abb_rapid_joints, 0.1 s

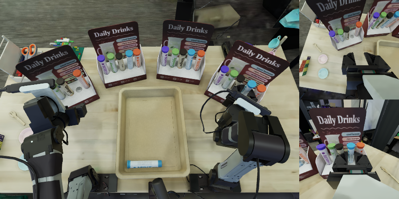R joints -11 102 16 84 27 1, 374 -414 120, 79 -62 -5, -62 -79 -1, 26. L joints 20 49 46 -43 8 9, 268 318 186, 70 10 -71, 14 -99 -1, 50. Camera -13 3 844, 43 1 -90, 0 -100 -2
T_ROB_R: MoveAbsJ [-11.2,102.4,15.6,84.1,26.7,1.5], vmax, fine, tool0;
T_ROB_R: g_MoveTo 25.6;
T_ROB_L: MoveAbsJ [20.2,49.0,46.2,-43.1,8.3,9.3], vmax, fine, tool0;
T_ROB_L: g_MoveTo 49.5;

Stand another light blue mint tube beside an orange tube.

T_ROB_R: MoveAbsJ [-11.2,102.0,15.6,83.9,26.8,1.6], vmax, fine, tool0;
T_ROB_R: g_MoveTo 12.9;
T_ROB_L: g_MoveTo 50.3;
